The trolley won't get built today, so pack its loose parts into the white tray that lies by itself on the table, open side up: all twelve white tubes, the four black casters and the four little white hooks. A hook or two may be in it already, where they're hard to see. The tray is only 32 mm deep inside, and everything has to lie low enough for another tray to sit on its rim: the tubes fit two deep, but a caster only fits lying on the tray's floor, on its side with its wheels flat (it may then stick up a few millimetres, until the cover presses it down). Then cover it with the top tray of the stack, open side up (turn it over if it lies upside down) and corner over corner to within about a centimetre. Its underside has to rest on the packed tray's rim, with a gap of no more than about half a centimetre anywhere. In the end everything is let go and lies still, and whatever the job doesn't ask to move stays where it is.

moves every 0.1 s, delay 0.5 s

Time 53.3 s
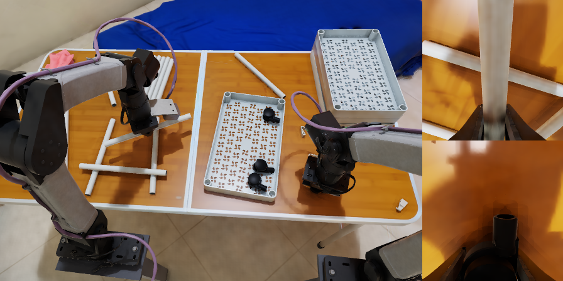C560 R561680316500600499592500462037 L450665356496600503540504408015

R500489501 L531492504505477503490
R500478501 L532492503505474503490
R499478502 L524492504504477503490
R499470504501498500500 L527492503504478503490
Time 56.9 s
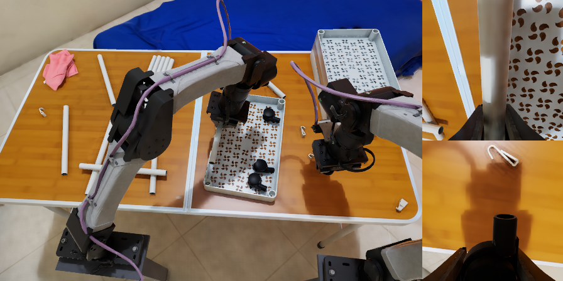C560 R563660321500600498600500509037 L499662356475597504594526480015

hold
L502513499
L502527497500501499490
L502541496
L502549495500502499490
L505534500
L506527503502501497490
L506522504502501497490
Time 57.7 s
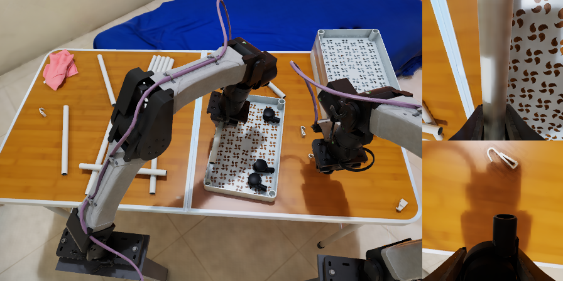C560 R563660322500600499600500509037 L499664356475597504594525479015

L503517502
L500513500
L499508499499501500514
L499505499499501500507
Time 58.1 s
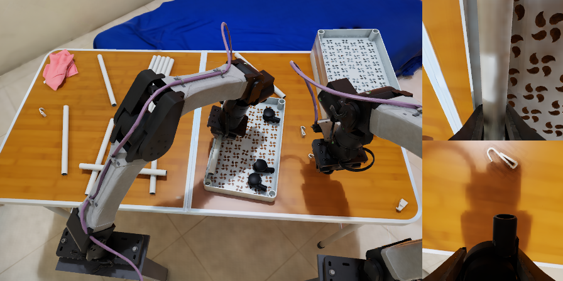C560 R563660322500600499600500509037 L498676354474596503594526478015

L498505498499501500505
L498505498
L498504498
L498504498
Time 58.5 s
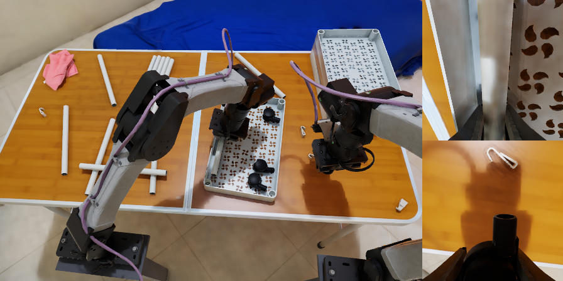C560 R563660322500600499600500509037 L500679355475597505594525478015

L498504498
L498503498
L498503498
L498490498
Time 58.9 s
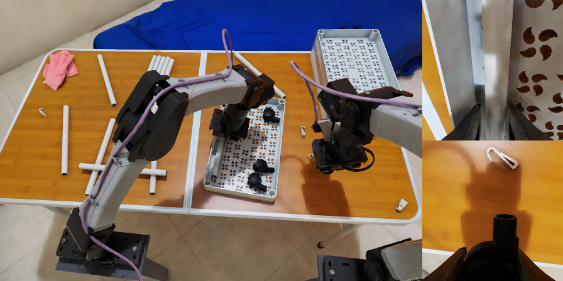C560 R563660322500600499600500509037 L500679355476597505594525478021

L498477498
R498500503500497500500 L493464499499499500500
R496500507500494500500 L489451501500498499500
R494500509499492500500 L488443503501497498500
R492500512500488500500 L475448506502495496500
R489500513500484500500 L463457510503493496500
R488500514500482500500 L453469510503491496500
R491500510500485500500 L467479508503493496500
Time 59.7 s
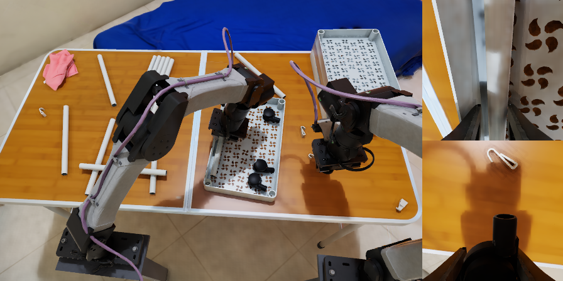C560 R563660323500600499600500509037 L498677354473596503594527477021

R491500511499485500500 L471484510504494495500
R490500512499484500500 L472485512505495494500
R488500515499482500500 L464484512505494494500
R491501508499485500500 L473482513505495494500
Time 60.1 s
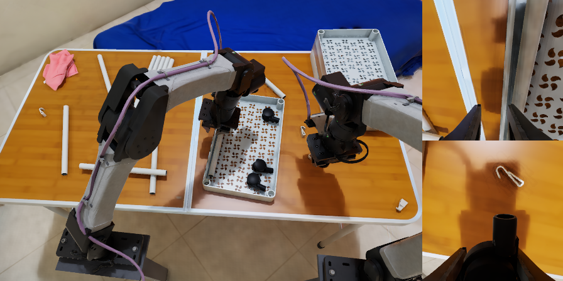C560 R560660327500600499598500521037 L488666356474597501595526483021

R491501507499484500500 L473482514506494494500
R490500508498483500500 L472483513506495494500
R488500513498481500500 L464485511506494494500
R490501508498485500500 L472484512505495494500
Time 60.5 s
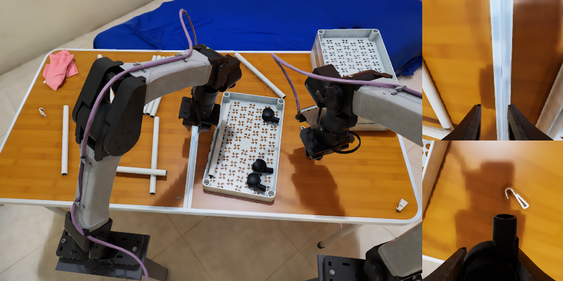C560 R558660332500600500595500532037 L478667357474597499596525488021

R491501506498485500500 L472484513506494494500
R490501506498483500500 L472485513506495494500
R488501511498481500500 L465485511506494494500
R490502507498485500500 L472484511506495495500
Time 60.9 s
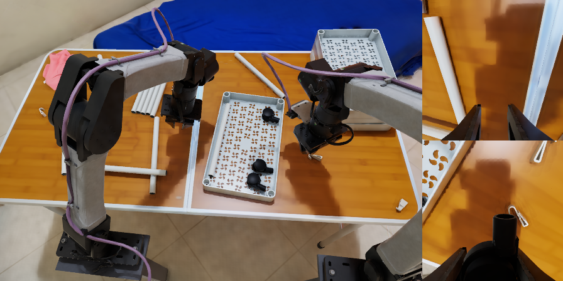C560 R555660337500600500589500545037 L467666359476597499597524495021

R490502506497485499500 L472484513506495495500
R490501506497483499500 L471485513506495495500
R488501510497481499500 L464486512506494495500
R491502505497485500500 L471486510506495496500
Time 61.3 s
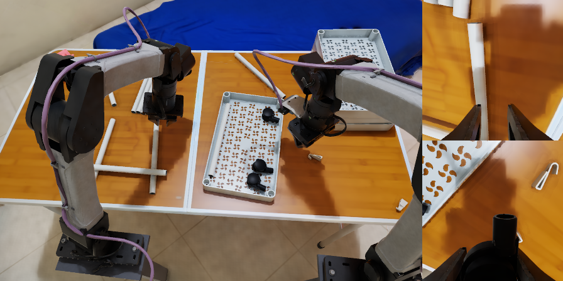C560 R552660342500600501582500557037 L456665362479598499598521503021

R492502504497485499500 L471485511506496496500
R491502505497483499500 L470485512506496495500
R488502510497481499500 L464486513507495495500
R490503506497485500500 L470485511506495496500
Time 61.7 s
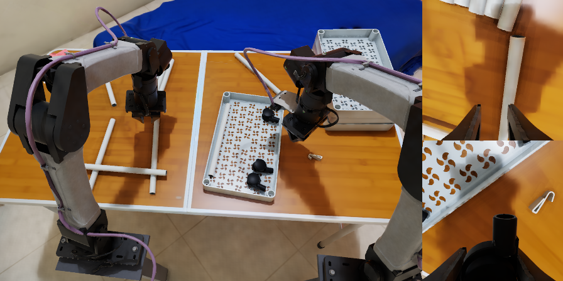C560 R549660348500600501572499570037 L443665365481598498598519511021

R491503504497484499500 L471485511507496497514
R491502504496483499500 L470485512507496496514
R488502509497481499500 L463484515508495496508
R491503505497485500500 L469484513507495497500
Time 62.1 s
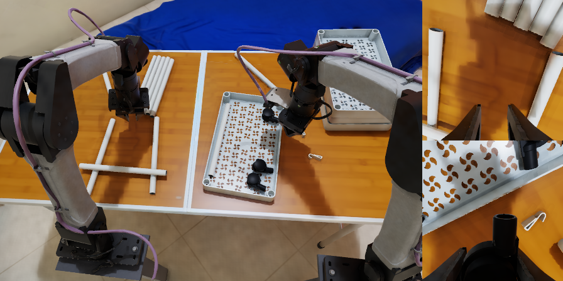C560 R546660352500600501563499578037 L434664367483599499597517517021

R492504502496485499500 L470483516508495497500
R492503503496484499500 L470483519508496497500
R488503508496482499500 L463484521508495497500
R491504503496485499500 L468487517507495498500
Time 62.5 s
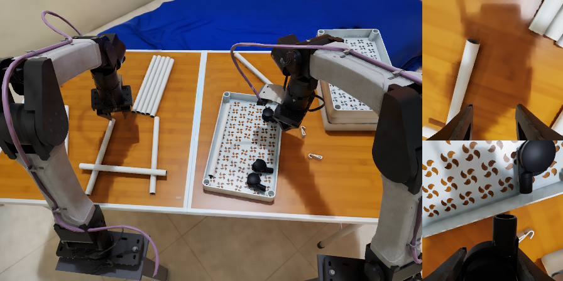C560 R543660358500600502549498587037 L421664369485599498596515524035

R493504499496487499500 L468491515506495498500
R495504496495489499500 L468492514505496497500
R494503499496489499500 L461490518506495497500
R495504498496491499500 L467490515506495498500
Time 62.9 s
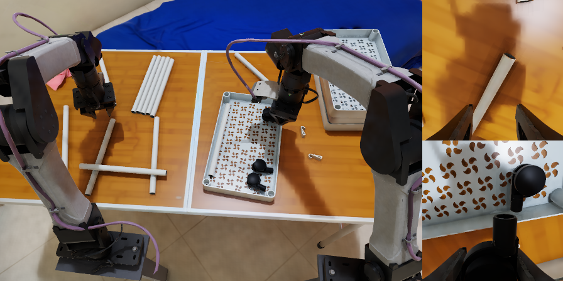C560 R541660361500600502539498592037 L412663371487599500595512530035

R497505494496494499500 L467490513505495498500
R498504491496496499500 L467491513505495498500
R498504492496497499500 L461490517505494498500
R498504492496497500500 L468491512505495498500
